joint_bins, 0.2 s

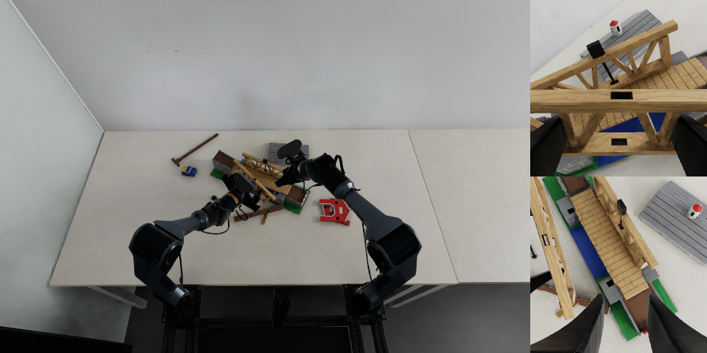R joints 33 94 -80 2 48 -2, 366 -64 234, 48 29 -82, 54 -84 2, 32. L joints -32 96 -40 -2 -21 22, 376 72 144, 76 -44 -47, -62 -71 -33, 77. Camera -170 17 1070, 53 0 -85, -1 -100 -1

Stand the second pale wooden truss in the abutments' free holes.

128 128 128 128 128 128 82 128 146 118 123 115 99 94
